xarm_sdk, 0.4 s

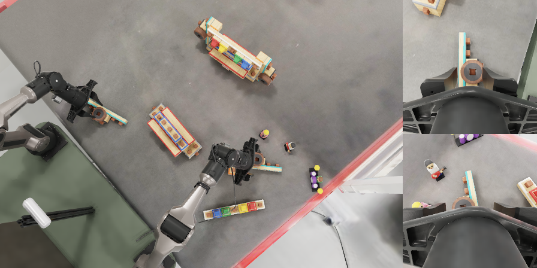R 504 -279 111, 37 -43 -82, -85 -50 -12, 76. L 219 244 87, 16 -47 -87, -95 -31 0, 45. Camera 304 -226 1498, 10 10 -99, 74 -68 0
right.set_servo_cartesian([503.9, -278.7, 110.5, -171.6, -33.9, -64.1])
right.set_gripper_position(754)
left.set_servo_cartesian([219.2, 243.7, 86.6, -179.7, -29.9, -72.1])
left.set_gripper_position(443)

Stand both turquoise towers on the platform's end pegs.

right.set_servo_cartesian([512.0, -274.8, 122.1, -176.7, -39.3, -54.6])
right.set_gripper_position(761)
left.set_servo_cartesian([219.2, 243.7, 86.6, -179.8, -29.9, -71.9])
left.set_gripper_position(449)
